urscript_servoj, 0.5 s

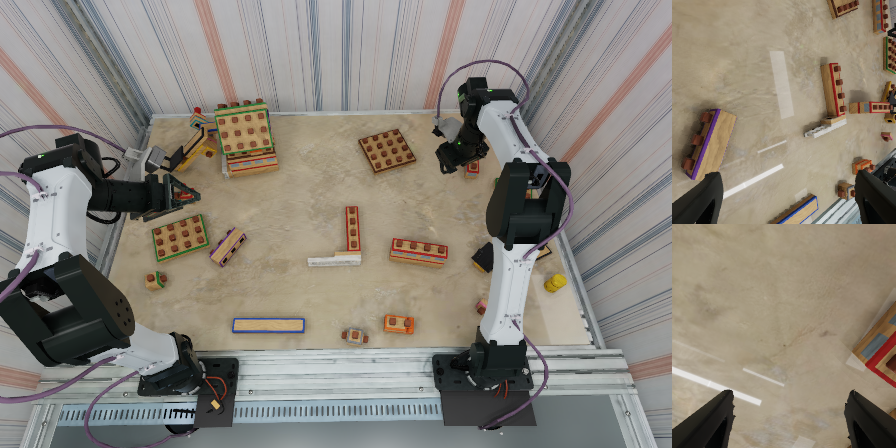R joints 0 131 119 -69 0 -27, 482 -308 86, 15 1 -99, 44 -89 6, 57. L joints 22 88 78 -76 48 22, 302 295 217, 33 -66 -67, -15 -74 65, 69. Camera -113 -6 845, 49 0 -87, -2 -100 -1
servoj([0.0065, 2.2794, 2.0717, -1.2041, -0.0054, -0.4707]) # right
rq_move(96) # right
servoj([0.3907, 1.5373, 1.3676, -1.3316, 0.8426, 0.3851]) # left
rq_move(61) # left

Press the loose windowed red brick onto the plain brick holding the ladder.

servoj([-0.1412, 2.3876, 2.2537, -1.2348, -0.0341, -0.3054]) # right
rq_move(93) # right
rq_move(59) # left
